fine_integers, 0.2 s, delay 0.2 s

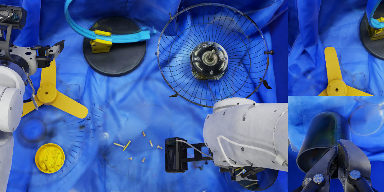R 293 -170 148, -2 -7 -100, 100 -3 -2, 0. L 553 237 207, 79 -12 -61, -16 -99 -1, 120. Camera 186 4 1022, 27 -1 -96, -3 -100 0
29291,-17029,14776,22216,21651,-1008,0,55344,23723,20681,27526,-2223,13627,12020

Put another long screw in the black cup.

30522,-12155,13745,20025,23792,-886,1500,55344,23723,20681,27526,-2223,13627,12020
